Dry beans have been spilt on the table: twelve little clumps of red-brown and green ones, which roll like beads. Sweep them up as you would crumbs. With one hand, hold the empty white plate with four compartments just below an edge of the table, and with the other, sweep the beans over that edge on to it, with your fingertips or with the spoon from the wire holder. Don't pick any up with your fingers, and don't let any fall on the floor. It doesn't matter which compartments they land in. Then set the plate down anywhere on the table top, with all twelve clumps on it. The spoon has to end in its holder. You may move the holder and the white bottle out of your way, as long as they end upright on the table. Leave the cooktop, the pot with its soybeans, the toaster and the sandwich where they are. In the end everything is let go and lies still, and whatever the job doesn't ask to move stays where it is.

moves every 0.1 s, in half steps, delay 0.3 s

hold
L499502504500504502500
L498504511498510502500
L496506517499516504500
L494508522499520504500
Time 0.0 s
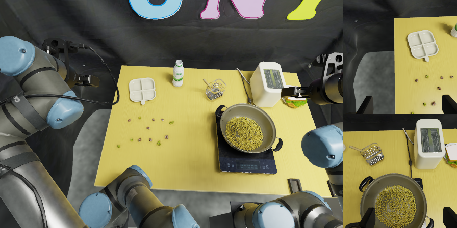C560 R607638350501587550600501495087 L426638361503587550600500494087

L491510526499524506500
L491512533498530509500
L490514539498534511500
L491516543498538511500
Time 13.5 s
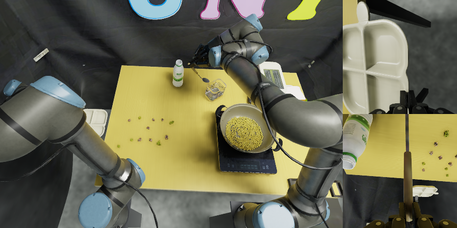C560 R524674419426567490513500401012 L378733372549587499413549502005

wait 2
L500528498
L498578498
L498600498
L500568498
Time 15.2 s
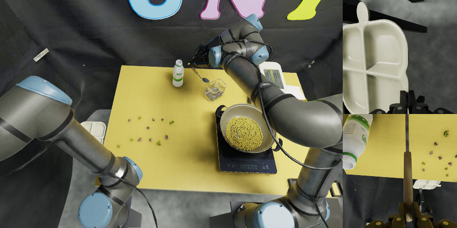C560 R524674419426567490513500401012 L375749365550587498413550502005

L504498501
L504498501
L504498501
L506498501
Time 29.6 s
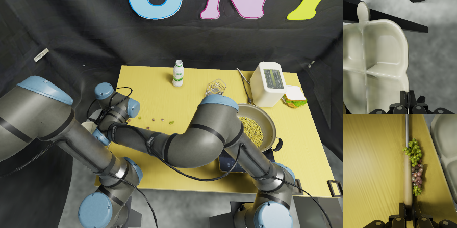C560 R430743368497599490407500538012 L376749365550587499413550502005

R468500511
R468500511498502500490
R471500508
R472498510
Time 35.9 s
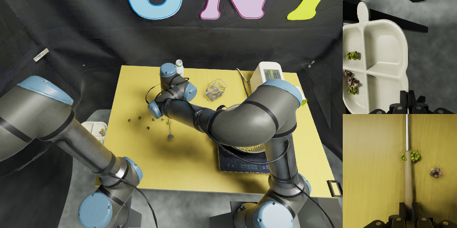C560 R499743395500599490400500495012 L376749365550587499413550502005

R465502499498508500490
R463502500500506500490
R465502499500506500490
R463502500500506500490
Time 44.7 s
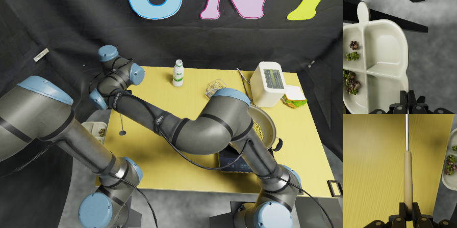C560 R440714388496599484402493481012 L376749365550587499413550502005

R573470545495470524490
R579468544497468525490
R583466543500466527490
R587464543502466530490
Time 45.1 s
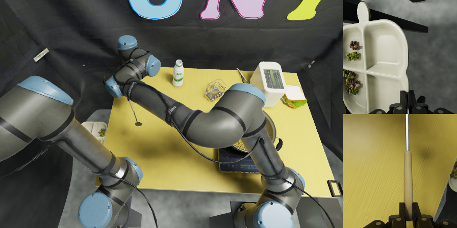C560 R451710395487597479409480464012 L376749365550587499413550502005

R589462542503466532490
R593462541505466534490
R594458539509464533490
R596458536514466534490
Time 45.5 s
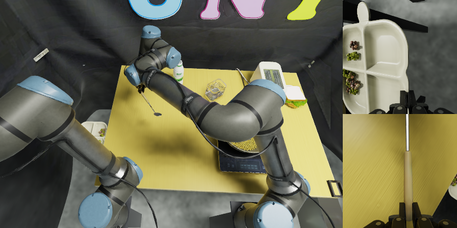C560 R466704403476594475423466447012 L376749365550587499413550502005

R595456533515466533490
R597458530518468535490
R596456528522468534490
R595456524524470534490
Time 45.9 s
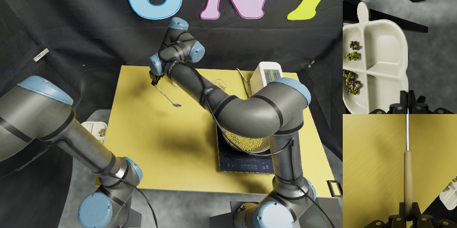C560 R483697410462589473445455429012 L376749365550587499413550502005

R593456521525470531490
R592458517527472531490
R589458515529474531490
R585458512529476529490
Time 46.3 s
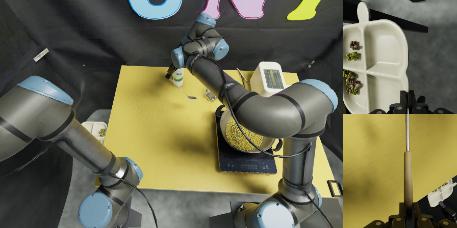C560 R500690415449583476470457415012 L376749365550587499413550502005

R580460509528478527490
R575462506527480523490
R571464505529484520490
R564468504527486519490
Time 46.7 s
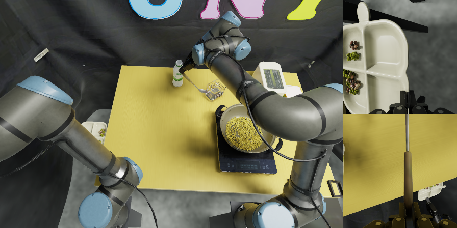C560 R516682417438576480492469405012 L376749365550587499413550502005

R558472502524488517490
R549474502522488516490
R541476499519490512490
R533482499516492509490
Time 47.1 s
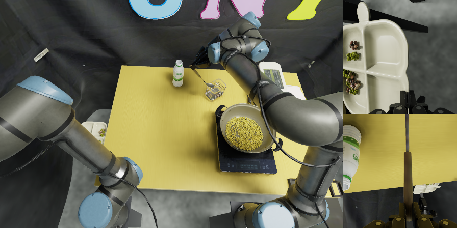C560 R528676418431571486505485401012 L376749365550587499413550502005

R524486499511496506490
R516492499507498505490
R508494500
R504498499
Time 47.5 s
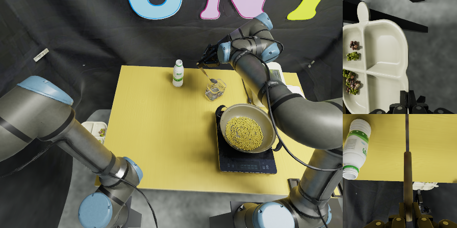C560 R535673418426567490512497401012 L376749365550587499413550502005

hold
hold
hold
R502508500 L498488500
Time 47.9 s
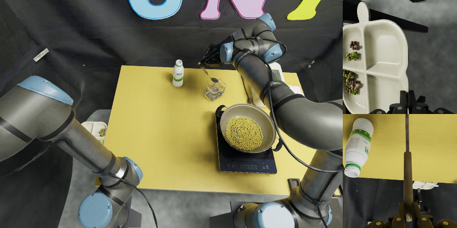C560 R536672418426566490512500401012 L376749365550587499413550502005

R500516500 L498476500
R500524500 L496464501
R500526500 L494466501
R500530500 L496466501
R500530500 L498468500
R500532500 L502464500
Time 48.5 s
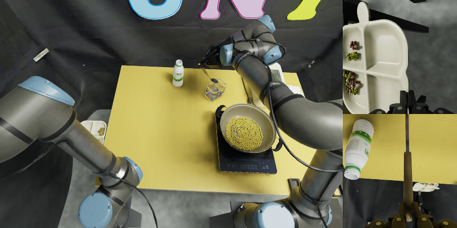C560 R536674418425566491512500401012 L376745365550586498414550502005

R500526500 L500470500
R500526500 L512480499
R500526500 L522490499
R500530500 L534496499
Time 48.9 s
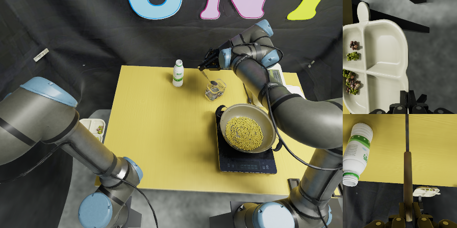C560 R536679418425566491512500401012 L376740365550586498414550502005

R500530500 L534496499
R500520500 L522498499
R500516500 L522498499
R500512502 L525498501
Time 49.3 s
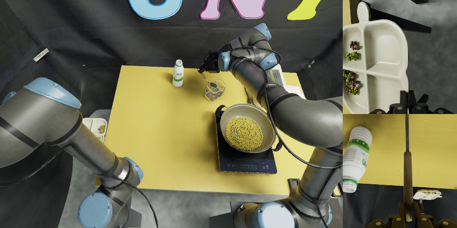C560 R537683418425566491512500401012 L380738365550587498413550502005

R500516502 L535498501
R502516502 L535498501
R502516502 L534500499
R502516502 L534500499
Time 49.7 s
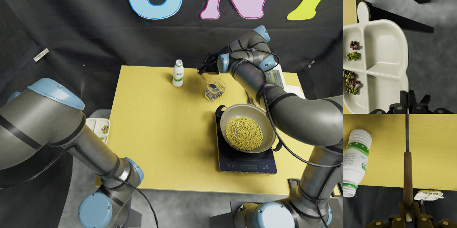C560 R537686418425566491512500401012 L384738364550587498413550502005

R502514502 L529500500
R505518503 L529498500
R509522504 L531498499
R510526506 L534500499
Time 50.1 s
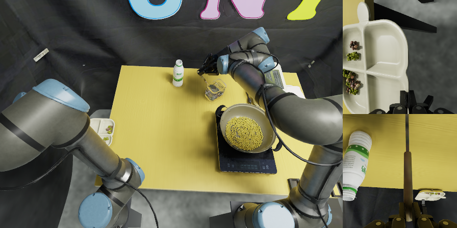C560 R537688419425566491512500401012 L390738364550587498413550502005

R511524506 L535500501
R510524508 L533500499
R512524508 L534500499
R510522508 L533500499
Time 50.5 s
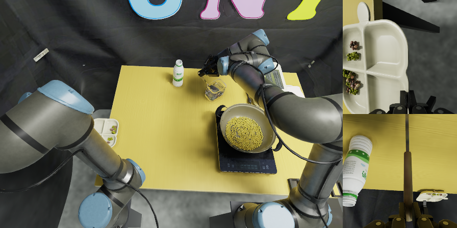C560 R538691419425566491512500401012 L396738364550587498413550502005

R510520506 L533500501
R510522508 L533500501
R510524508 L534500499
R512524508 L534500499
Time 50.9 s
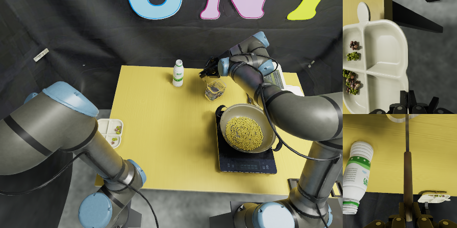C560 R540694420425566491512500401012 L401738364550587498413550502005

R510522508 L534500499
R512522508 L534502499
R510520506 L529502500
R510520508 L529502500
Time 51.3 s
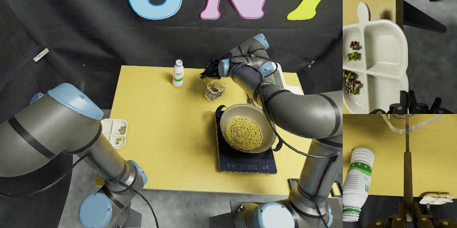C560 R542698422425566491512500401012 L407738363550587498413550502005

R510522508 L531502499
R512524510 L534502499
R514524509 L533502499
R510522508 L527502500
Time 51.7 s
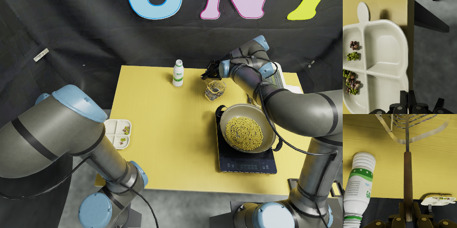C560 R544701423425566491512500401012 L413738363550587498413550502005

R512524508 L524504499
R512526508 L524506499
R510520508 L518504498
R506514507 L508504500
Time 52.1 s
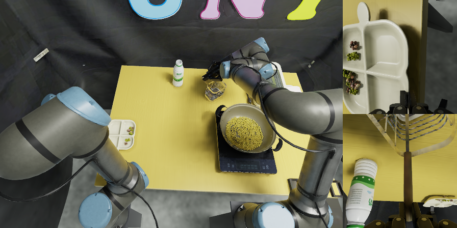C560 R546705424425566491512500401012 L418739363550587498413550502005

R505510505
R505512503
R502508502
R500506502500500500527 L502502500500500500514
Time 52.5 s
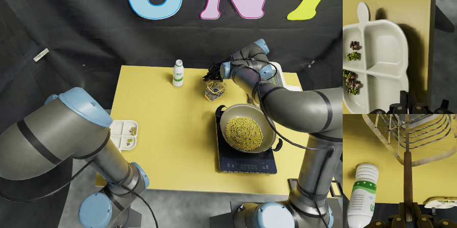C560 R547708425425566491512500401012 L420740363550587499413550502005

R500504502500500500527 L502502500500500500511
R500504500500500500527 L500502500500500500511
R500502500500500500519
R502502500500500500506
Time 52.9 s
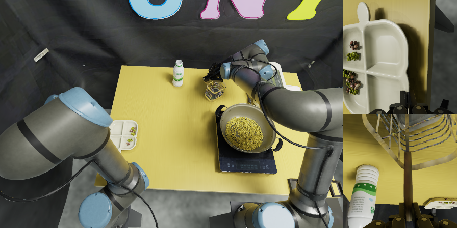C560 R548709425425566491512500401016 L420740363550587499413550502010

hold
hold
hold
hold
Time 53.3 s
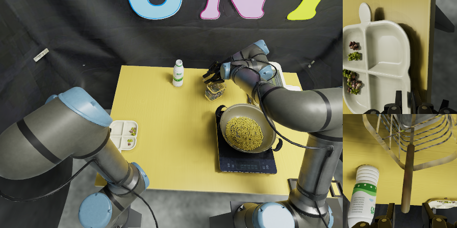C560 R548709426425566491512500401039 L421740363550587499413550502016

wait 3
R509492502500500500513 L494488501
R517484502500500500513 L488478501
R529466504500500500540 L478456501500500500510
R534450505502500500536 L473442500500500500510
R534426507502500500535 L472422502500500500540
R532414505502500500522 L478414501500500500540
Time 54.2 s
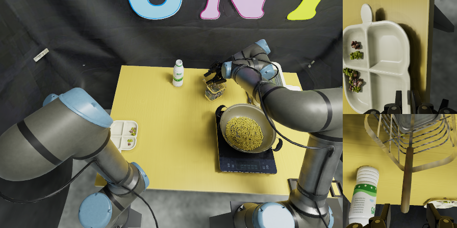C560 R550708426426566490512499401052 L419738363550587499413550502016

R528406504500500500510 L482402500500502502540
R525406503 L485396499500502502540
R513438503 L489430498500500502536
R506470501 L496470499500500500523
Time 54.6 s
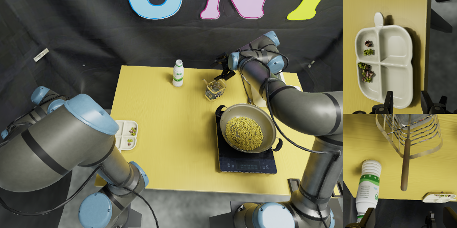C560 R556696426426566490512499401087 L415724363550586498414550502045

R500494500 L500500498500500500510
R500496500
R500496500
R500496500
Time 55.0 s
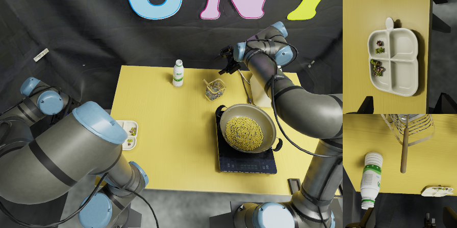C560 R558687427426566490512499401087 L413713363550587499413550503087

R500496500
hold
hold
hold
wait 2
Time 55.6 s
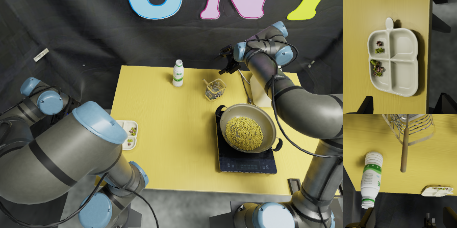C560 R558687427426566490512499401087 L413713363549587499413550503087

hold
hold
hold
hold
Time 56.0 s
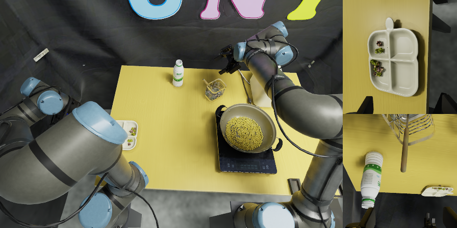C560 R558686427426566490512499401087 L413713363549587498413550503087

hold
hold
hold
hold
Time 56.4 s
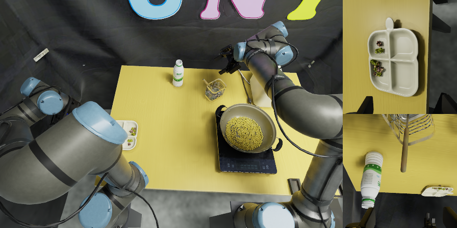C560 R558686427426566490512499401087 L413713363549587498413550503087

hold
hold
hold
hold
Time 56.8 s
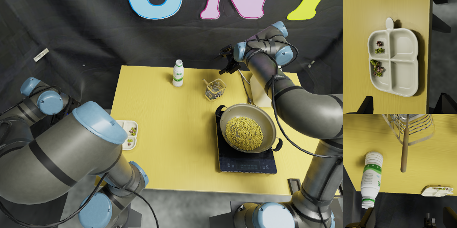C560 R558686427426566490512499401087 L413713363550587498413550503087

done
